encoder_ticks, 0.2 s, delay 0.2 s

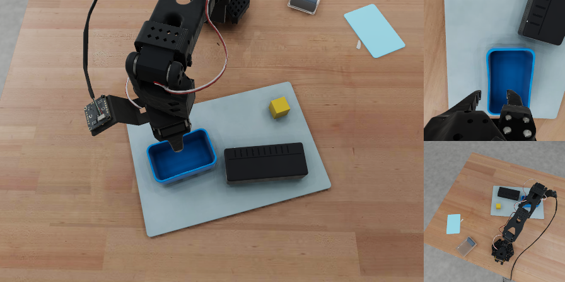R joints 15 42 -45 91 38, 266 -66 62, 5 -1 -100, 93 36 4, 29. Camera 413 -6 469, -33 -1 -94, -2 100 -1
2217,2526,1535,3081,2485,29

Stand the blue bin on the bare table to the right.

2205,2598,1535,3031,2474,22
